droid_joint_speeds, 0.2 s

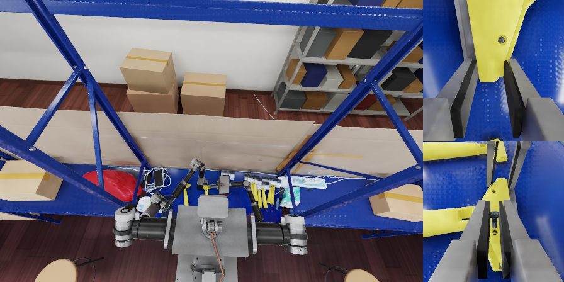R joints 105 -86 -107 -69 79 74 -91, 371 8 43, 0 94 -35, 100 0 -1, 5. L joints 52 98 122 74 -17 -116 -121, 380 84 27, -12 5 -99, -99 8 12, 16. Camera -87 15 1464, 53 0 -85, 4 -100 2

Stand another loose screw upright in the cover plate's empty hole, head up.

[-0.03, -0.01, 0.00, -0.01, -0.01, -0.05, 0.00, 0.96, 0.00, 0.00, 0.00, 0.00, 0.00, 0.00, 0.00, 0.82]
